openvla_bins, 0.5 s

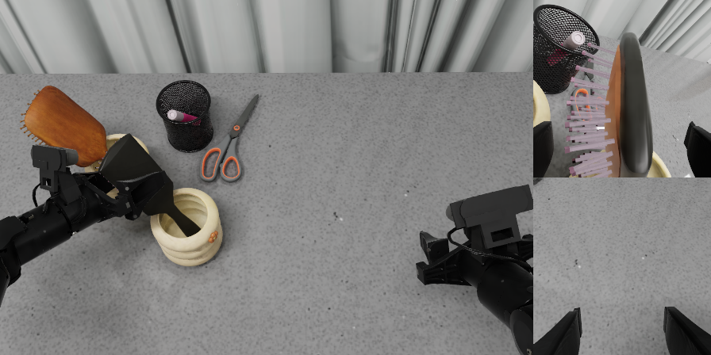R 232 75 708, -18 -26 95, 97 -22 12, 54. L -190 1 803, 65 -42 63, 73 11 -68, 86. Camera 861, -1 -48 -88

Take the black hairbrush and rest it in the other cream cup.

128 128 128 128 128 128 139 129 129 128 128 128 128 219
